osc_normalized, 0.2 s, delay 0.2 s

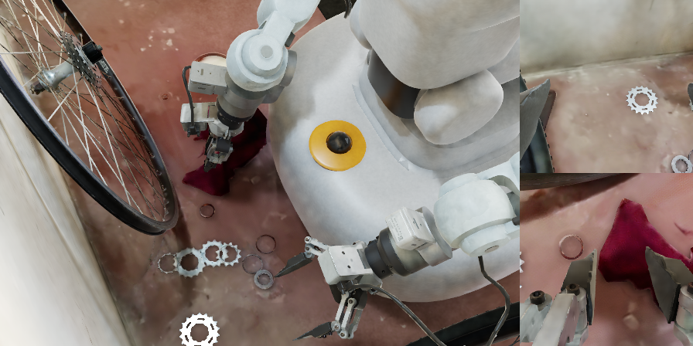R 287 -152 99, 33 -7 -94, -44 -89 -9, 35. L 305 215 273, 82 -11 -56, -14 -99 -1, 92. Camera 452 442 1183, -20 -43 -88, -91 42 0

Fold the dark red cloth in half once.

[-0.005, 0.017, -0.074, 0.020, 0.016, -0.068, 0.25, 0.000, 0.000, 0.000, 0.000, 0.000, 0.000, -1.00]
